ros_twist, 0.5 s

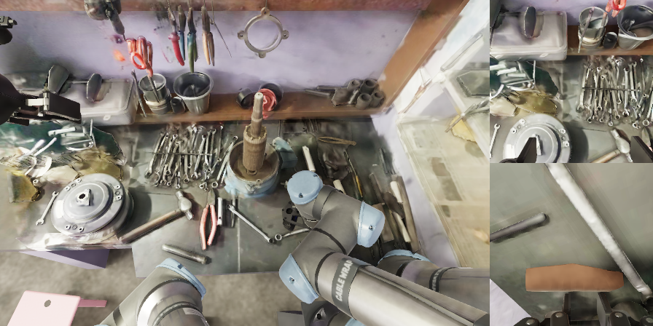R 237 -280 21, -19 -43 -88, 91 -41 0, 28. L 378 319 431, 48 1 -88, 1 -100 0, 87. Camera 76 -1 771, 51 -4 -86, -4 -100 2

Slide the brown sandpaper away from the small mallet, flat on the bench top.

right_twist: {linear: {x: -0.003, y: 0.013, z: -0.008}, angular: {x: 0.00, y: 0.00, z: 0.12}}
right_gripper: {position: 0.028}
left_twist: {linear: {x: 0.000, y: 0.000, z: 0.000}, angular: {x: 0.00, y: 0.00, z: 0.00}}
left_gripper: {position: 0.088}
